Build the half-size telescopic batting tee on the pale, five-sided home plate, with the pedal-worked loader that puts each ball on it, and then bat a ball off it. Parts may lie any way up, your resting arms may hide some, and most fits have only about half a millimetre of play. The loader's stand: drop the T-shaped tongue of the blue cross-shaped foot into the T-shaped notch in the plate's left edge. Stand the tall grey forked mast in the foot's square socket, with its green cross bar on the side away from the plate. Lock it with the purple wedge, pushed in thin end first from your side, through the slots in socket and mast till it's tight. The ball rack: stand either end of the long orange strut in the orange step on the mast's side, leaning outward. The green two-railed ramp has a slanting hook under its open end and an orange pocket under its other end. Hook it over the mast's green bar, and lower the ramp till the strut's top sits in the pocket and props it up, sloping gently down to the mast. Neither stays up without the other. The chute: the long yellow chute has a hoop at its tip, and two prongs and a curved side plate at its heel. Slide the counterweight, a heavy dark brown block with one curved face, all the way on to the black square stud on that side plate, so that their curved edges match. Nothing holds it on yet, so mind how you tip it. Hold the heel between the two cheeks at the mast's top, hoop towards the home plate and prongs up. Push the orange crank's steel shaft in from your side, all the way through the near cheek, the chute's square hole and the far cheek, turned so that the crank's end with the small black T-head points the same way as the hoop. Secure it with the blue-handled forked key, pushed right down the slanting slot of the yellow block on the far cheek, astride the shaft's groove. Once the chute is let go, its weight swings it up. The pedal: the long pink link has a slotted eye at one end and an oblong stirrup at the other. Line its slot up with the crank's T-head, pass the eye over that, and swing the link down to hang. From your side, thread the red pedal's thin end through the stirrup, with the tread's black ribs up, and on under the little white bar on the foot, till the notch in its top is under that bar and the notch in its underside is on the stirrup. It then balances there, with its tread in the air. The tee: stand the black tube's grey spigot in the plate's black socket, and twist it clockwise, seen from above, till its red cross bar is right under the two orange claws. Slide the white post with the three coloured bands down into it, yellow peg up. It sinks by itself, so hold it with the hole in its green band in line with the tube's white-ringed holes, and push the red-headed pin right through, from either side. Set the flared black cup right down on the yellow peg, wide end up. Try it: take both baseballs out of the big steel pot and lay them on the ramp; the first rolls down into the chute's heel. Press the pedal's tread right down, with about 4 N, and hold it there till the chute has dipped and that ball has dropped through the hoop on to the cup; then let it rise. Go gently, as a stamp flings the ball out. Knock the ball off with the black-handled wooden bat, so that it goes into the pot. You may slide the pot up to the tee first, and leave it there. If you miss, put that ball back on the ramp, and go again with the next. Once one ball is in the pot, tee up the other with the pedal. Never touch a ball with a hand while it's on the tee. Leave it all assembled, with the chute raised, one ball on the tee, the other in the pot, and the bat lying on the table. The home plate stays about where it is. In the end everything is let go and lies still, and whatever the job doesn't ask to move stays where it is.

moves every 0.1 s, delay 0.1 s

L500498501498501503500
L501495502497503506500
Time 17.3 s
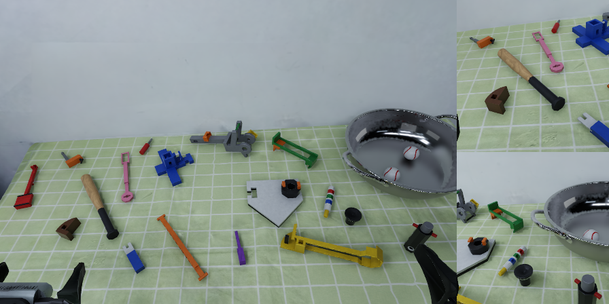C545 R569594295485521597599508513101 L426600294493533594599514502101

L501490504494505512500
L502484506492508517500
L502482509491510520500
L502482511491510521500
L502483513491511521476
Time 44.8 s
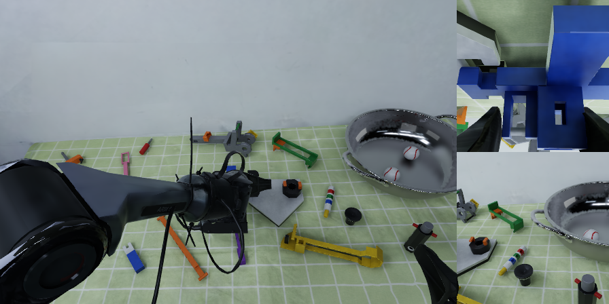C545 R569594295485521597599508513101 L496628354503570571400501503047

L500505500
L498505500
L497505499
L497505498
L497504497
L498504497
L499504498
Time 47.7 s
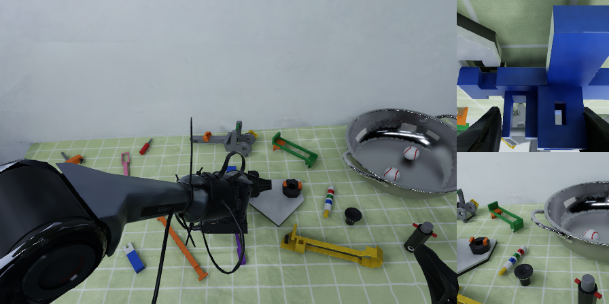C545 R569594295485521597599508513101 L496628354503571571400500504047

L497500500
L496499498
L496499496
L497499495
L499500496
L500500497
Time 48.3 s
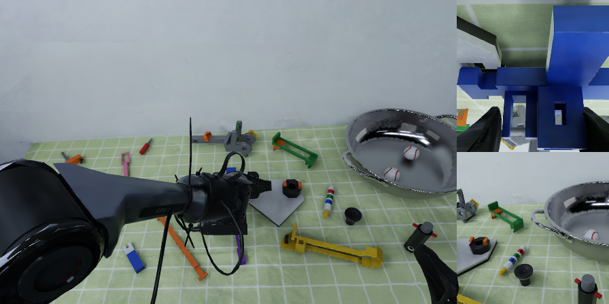C545 R569594295485521597599508513101 L496628353503571570400501504047

L501500498
L501501499
L500501501
L500500503
L498500502
L497500502
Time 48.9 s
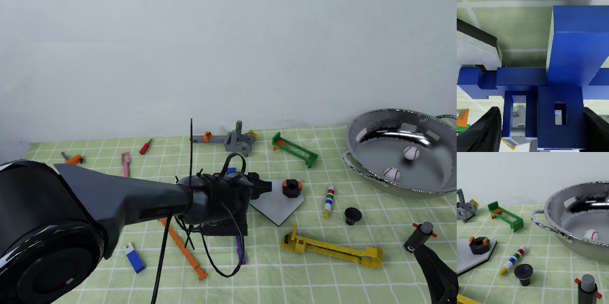C545 R569594295485521597599508513101 L496628352503571570400500504047

L496500501
L496501499
L497501500
L499500500
hold
hold
hold
hold
hold
L498500500
L500500500
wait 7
L498500500
L497500500
L498500498
L499500497
L500499498
L502499499
L502499501
L501499502
L500499503
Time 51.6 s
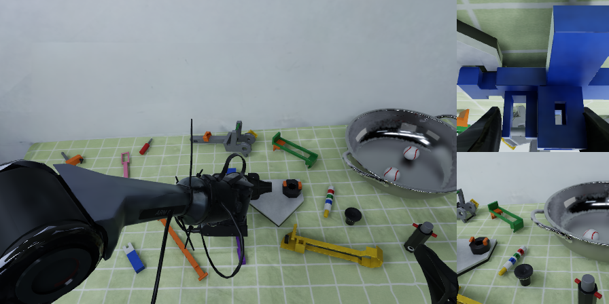C545 R569594295485521597599508513101 L496628352503571570400500504047

L498499504
L497499503
L496499502
L496499500
L496500499
L498499499
L500498499
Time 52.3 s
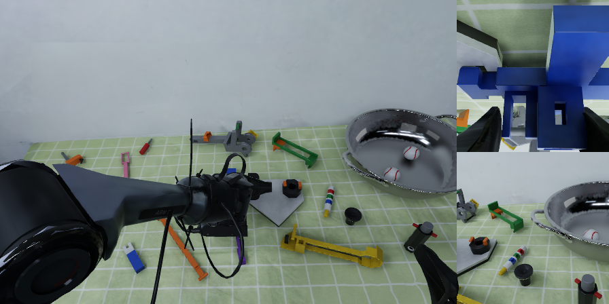C545 R569594295485521597599508513101 L496628352503571570400500504047

L501499501
L501499502
L500499503
L499500504
L498499504
L496499504
L497499503
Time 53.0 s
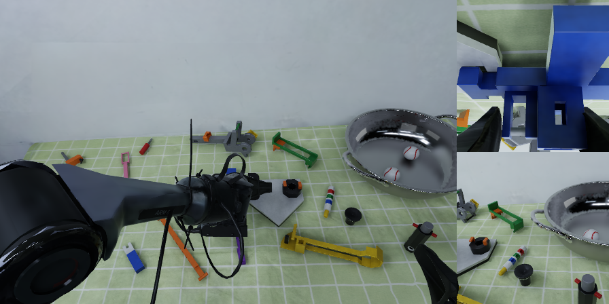C545 R569594295485521597599508513101 L496628352503571570400500504047

L498500501
L498500501
L498499501
L498500501
L498500501
L498499502
L498499501
L500500500
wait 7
L499500501
L498500503
L497499501
L497499499
L498499498
L500498498
L501498500
L503499501
L502499503
L502499505
L500499505
L498499506
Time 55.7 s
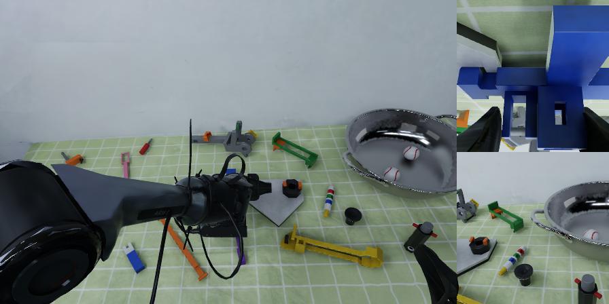C545 R569594295485521597599508513101 L496628352503571570400500504047

L497499505
L496499503
L498499501
L498499499
L500499499
L501499501
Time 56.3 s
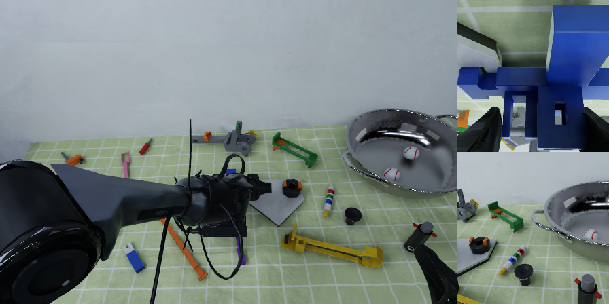C545 R569594295485521597599508513101 L496628352503571570400500504047

L502499503
L502500504
L501499505
L500499506
L499499505
L499499503
L499499503
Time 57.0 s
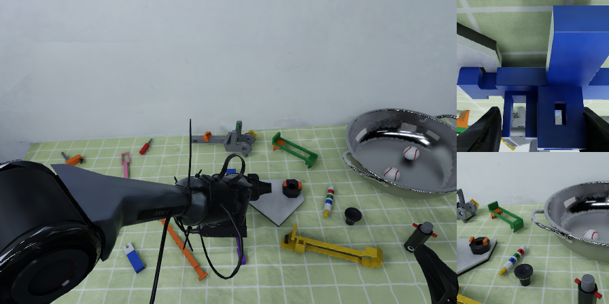C545 R569594295485521597599508513101 L496628352503571570400500504047

L499499503
L499499503
L499499503
L499499503
L500499502
L500500500
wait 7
L498500503
L498500505
L497499503
L497499501
L498499500
L498498498
L500498499
L502499500
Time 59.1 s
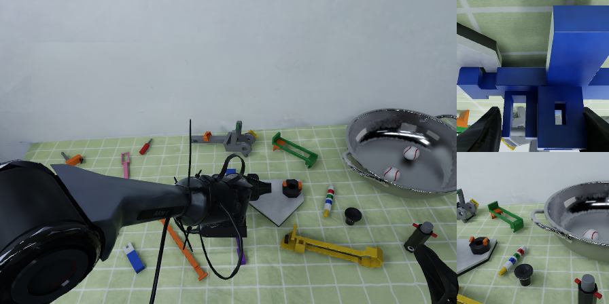C545 R569594295485521597599508513101 L496628351503571570400500504047

L502499502
L502499505
L500499506
L499498508
L498498507
